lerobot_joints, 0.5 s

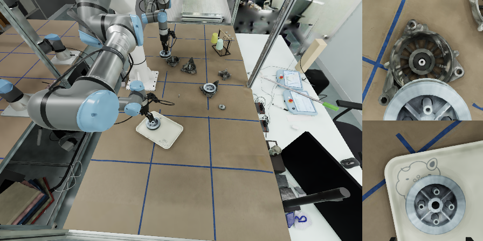R joints 2 -135 131 -43 90 39, 136 -507 105, 0 0 -100, 76 -66 0, 88. L joints -10 -92 -137 -86 -96 -106, 185 270 144, 0 0 -100, 39 -92 0, 63. Camera 406 -1131 1004, -2 57 -82, 100 5 1
{"right_j1.pos": 1.8, "right_j2.pos": -134.6, "right_j3.pos": 131.0, "right_j4.pos": -43.0, "right_j5.pos": 90.1, "right_j6.pos": 39.4, "right_grip.pos": 100, "left_j1.pos": -10.4, "left_j2.pos": -92.1, "left_j3.pos": -137.2, "left_j4.pos": -85.7, "left_j5.pos": -96.3, "left_j6.pos": -106.4, "left_grip.pos": 71}

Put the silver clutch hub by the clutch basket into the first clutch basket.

{"right_j1.pos": 1.8, "right_j2.pos": -134.6, "right_j3.pos": 131.0, "right_j4.pos": -43.0, "right_j5.pos": 90.1, "right_j6.pos": 39.4, "right_grip.pos": 100, "left_j1.pos": -10.3, "left_j2.pos": -90.2, "left_j3.pos": -137.4, "left_j4.pos": -87.7, "left_j5.pos": -96.3, "left_j6.pos": -107.2, "left_grip.pos": 26}
